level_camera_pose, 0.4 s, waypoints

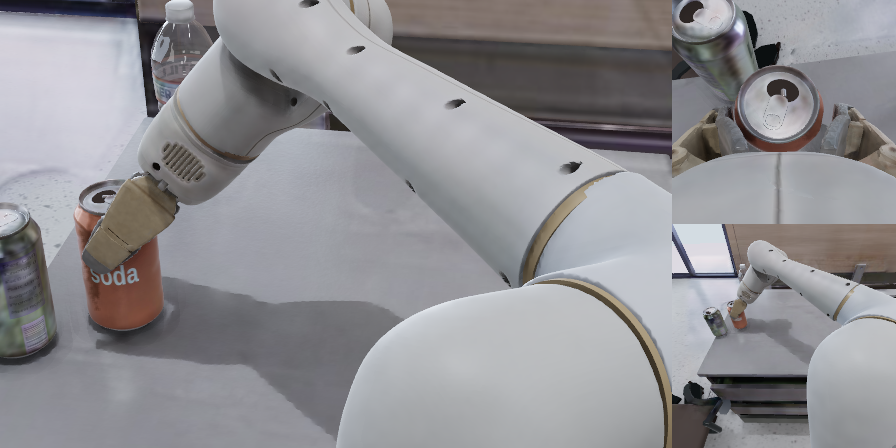R -180 494 761, -62 76 20, 30 -1 96, 77. Camera 582, 0 54 84, 100 0 0
R455624440438576520530499596077

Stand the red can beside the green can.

R459619439439576520530500595095
